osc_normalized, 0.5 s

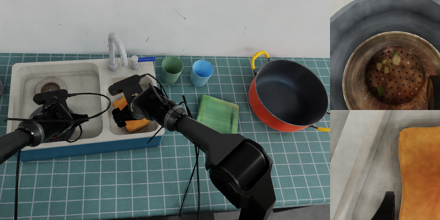R 372 -28 101, 33 15 -93, 45 -89 1, 84. L 352 179 53, 35 10 -93, 24 -97 -1, 7. Camera 7 -5 866, 43 -15 -89, -6 -99 13

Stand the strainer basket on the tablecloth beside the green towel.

[-0.137, -0.154, 0.381, 0.020, -0.030, -0.039, -0.68, -0.005, -0.038, 0.421, -0.007, -0.009, -0.100, 1.00]
